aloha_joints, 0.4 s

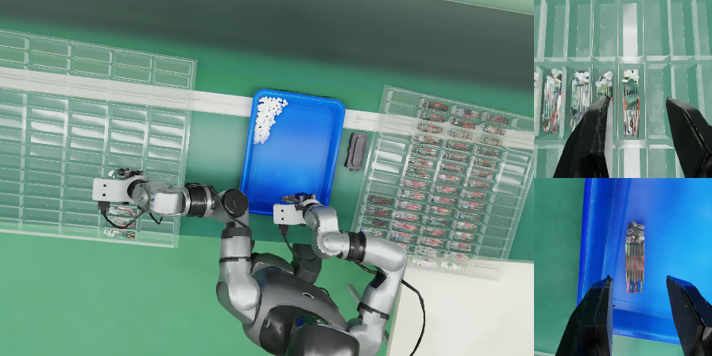R joints -90 -17 74 -15 21 77 59, 201 39 70, -7 9 -99, 90 43 -2, 38. L joints -68 33 84 -7 67 81 -2, 96 478 97, -17 60 -78, 97 26 -1, 37. Camera 341 302 991, -12 -17 -98, 39 -91 11
[-1.193, 0.569, 1.475, -0.114, 1.170, 1.414, -0.026, 0.47, -1.578, -0.292, 1.300, -0.260, 0.371, 1.339, 1.024, 0.47]

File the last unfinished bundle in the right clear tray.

[-1.193, 0.569, 1.475, -0.114, 1.170, 1.414, -0.026, 0.47, -1.474, -0.263, 1.358, -0.206, 0.317, 1.275, 0.946, 0.47]
